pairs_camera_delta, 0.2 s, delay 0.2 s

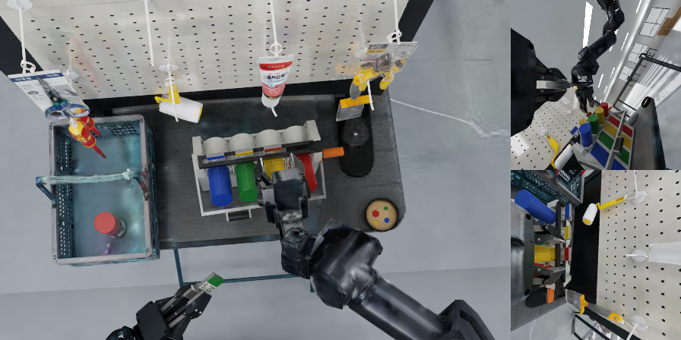R 42 -11 1374, -13 -72 68, 99 -15 3, 51. L -103 226 1311, 76 -64 -12, -45 -64 63, 14. Camera 1603, 0 -22 -97

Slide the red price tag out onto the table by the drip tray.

R: position x=-5 y=-24 z=+23 rotation rx=-0.1 ry=+1.0 rz=+0.2 grip=-1 | L: rotation rx=+0.0 ry=-0.1 rz=+0.0 grip=-14
